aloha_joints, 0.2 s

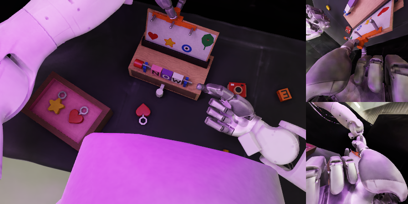R joints 72 -56 -19 100 34 21 3, 399 -51 211, 16 81 57, -16 -55 82, 23, tips -47 -79 197, -44 -109 196, -26 -77 97, -6 -78 92, 12 -86 82. L joints 84 -24 12 57 -88 38 -4, 583 49 209, -26 -31 -92, 96 -14 -22, 15, tips -43 84 192, -42 110 193, -27 81 94, -5 83 90, 13 89 80. Camera 174 24 794, 27 6 -96, 21 -98 0
[1.469, -0.425, 0.215, 1.003, -1.531, 0.669, -0.071, 0.15, -0.043, 0.084, 0.192, -0.042, 0.110, 0.193, -0.027, 0.081, 0.094, -0.005, 0.083, 0.090, 0.013, 0.089, 0.080, 1.256, -0.975, -0.338, 1.745, 0.589, 0.365, 0.051, 0.24, -0.047, -0.079, 0.197, -0.044, -0.109, 0.196, -0.026, -0.077, 0.097, -0.006, -0.078, 0.092, 0.012, -0.086, 0.082]

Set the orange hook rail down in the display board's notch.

[1.464, -0.428, 0.214, 1.008, -1.532, 0.664, -0.074, 0.00, -0.043, 0.084, 0.192, -0.042, 0.110, 0.193, -0.027, 0.081, 0.094, -0.005, 0.083, 0.090, 0.013, 0.089, 0.080, 1.256, -0.975, -0.338, 1.745, 0.589, 0.365, 0.051, 0.26, -0.047, -0.079, 0.197, -0.044, -0.109, 0.196, -0.026, -0.077, 0.097, -0.006, -0.078, 0.092, 0.012, -0.086, 0.082]
